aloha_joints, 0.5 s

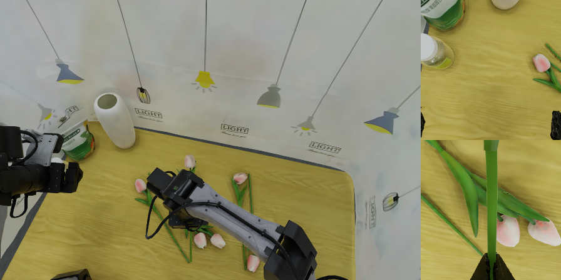R joints 59 122 109 -80 -1 53, 199 35 110, -5 -4 -100, 10 -99 3, 5. L joints 15 69 82 -76 7 12, 257 359 270, 46 0 -89, 1 -100 1, 94. Camera 25 -14 895, 50 1 -87, 7 -100 2
[0.260, 1.208, 1.433, -1.325, 0.128, 0.215, 1.00, 1.030, 2.128, 1.904, -1.397, -0.021, 0.927, 0.05]

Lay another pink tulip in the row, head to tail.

[0.260, 1.208, 1.433, -1.325, 0.128, 0.215, 1.00, 0.910, 1.851, 1.481, -1.237, -0.023, 0.818, 0.00]
